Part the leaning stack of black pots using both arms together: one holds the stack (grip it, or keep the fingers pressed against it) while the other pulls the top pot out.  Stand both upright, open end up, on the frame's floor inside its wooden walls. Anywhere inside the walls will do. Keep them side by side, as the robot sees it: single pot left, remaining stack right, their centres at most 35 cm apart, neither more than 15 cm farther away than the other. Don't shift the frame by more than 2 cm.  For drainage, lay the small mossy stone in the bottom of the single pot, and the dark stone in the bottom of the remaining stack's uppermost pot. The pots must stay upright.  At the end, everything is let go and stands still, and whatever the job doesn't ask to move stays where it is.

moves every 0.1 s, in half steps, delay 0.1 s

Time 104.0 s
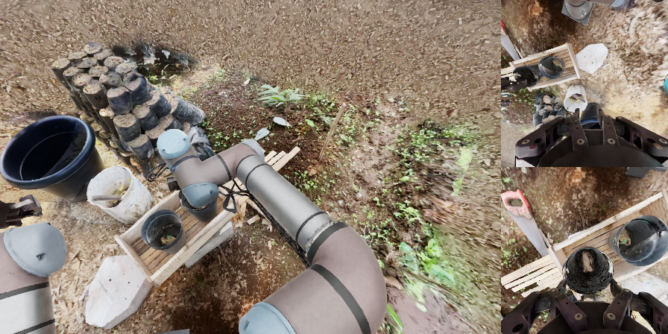C556 R451703369498598519405504468088 L369646316486591540413508451039

hold
hold
hold
hold
hold
R502504500
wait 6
R506490503
R521466510496498500500
R543432516490498497500
R568390521482496496500
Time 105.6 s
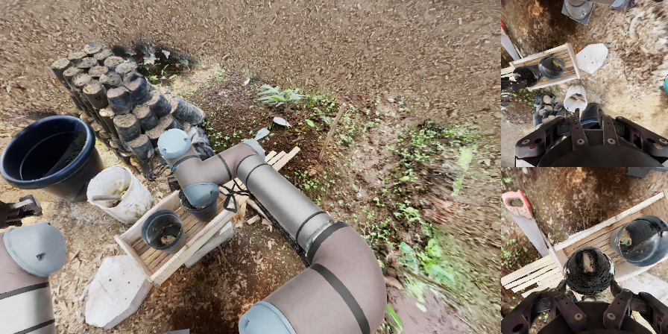C556 R453702370499598518406505467088 L369646316486591540413508451039

R593354519478494496500
R608334510474494498500
R615326499474494498500
R605338490476494500500
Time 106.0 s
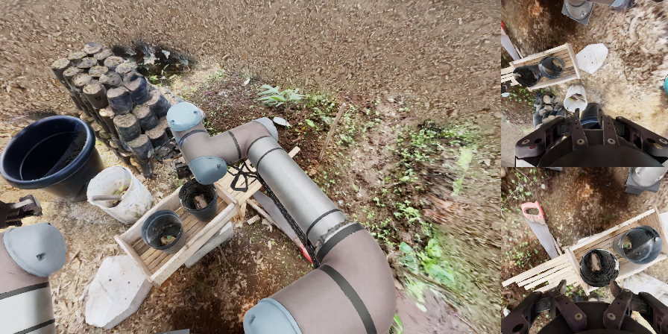C556 R464685372500600508406503465088 L369646316486591540413508451039

R586370484482496500500
R558410485488496501500
R533444489492498501500
R517468494
